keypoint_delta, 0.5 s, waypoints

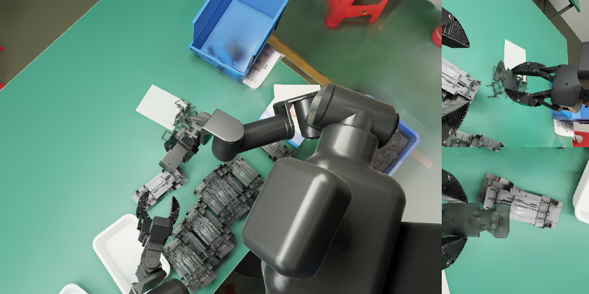R -158 1062 206, -39 91 -11, -77 -26 59, 45. L -193 998 50, -2 60 80, 93 30 -20, 72. Camera 1224, 0 98 21, 100 0 0

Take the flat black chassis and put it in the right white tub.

R485489478480493503500495473 L481496526513506484531502508
